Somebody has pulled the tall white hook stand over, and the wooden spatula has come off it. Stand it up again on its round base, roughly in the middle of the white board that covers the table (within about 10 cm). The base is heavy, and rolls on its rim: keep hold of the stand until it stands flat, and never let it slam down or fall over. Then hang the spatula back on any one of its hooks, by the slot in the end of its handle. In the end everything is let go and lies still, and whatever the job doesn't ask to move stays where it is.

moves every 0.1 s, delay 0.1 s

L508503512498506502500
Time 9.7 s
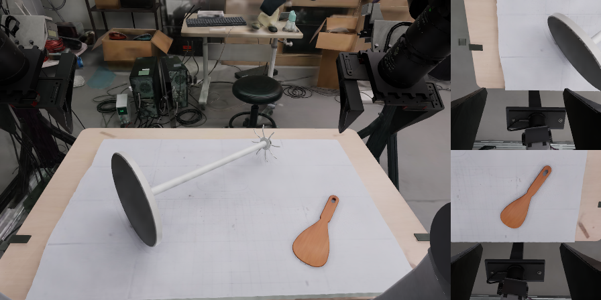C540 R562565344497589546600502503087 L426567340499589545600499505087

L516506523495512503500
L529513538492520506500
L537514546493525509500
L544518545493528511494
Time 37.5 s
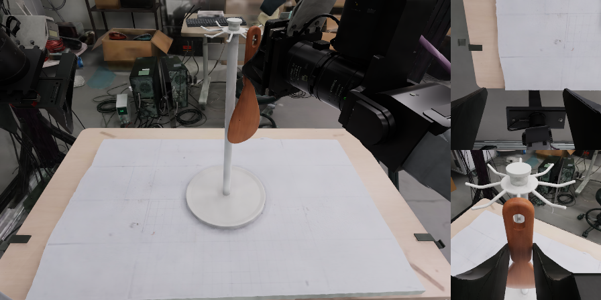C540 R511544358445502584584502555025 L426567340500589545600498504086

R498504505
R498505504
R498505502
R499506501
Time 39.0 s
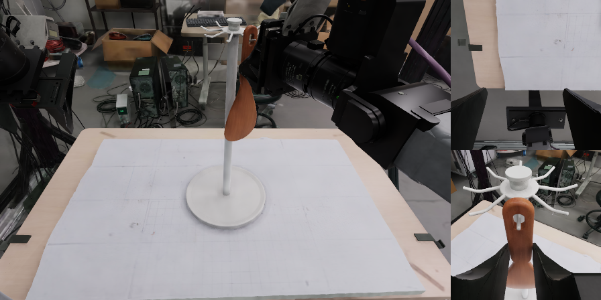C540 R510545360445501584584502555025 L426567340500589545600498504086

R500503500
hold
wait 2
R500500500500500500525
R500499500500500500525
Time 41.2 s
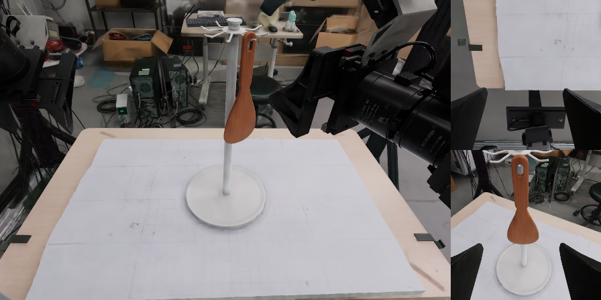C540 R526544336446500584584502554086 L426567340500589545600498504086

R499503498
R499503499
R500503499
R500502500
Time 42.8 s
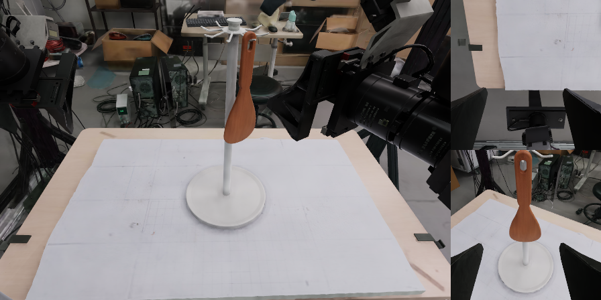C540 R525544336445501583583502555086 L426567340500589545600498504086

hold
hold
hold
hold
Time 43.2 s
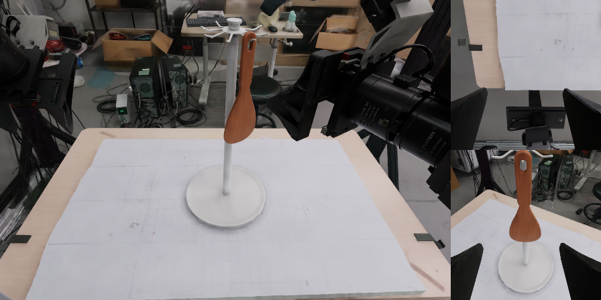C540 R525544336445501583583502555086 L426567340500589545600498504086

done
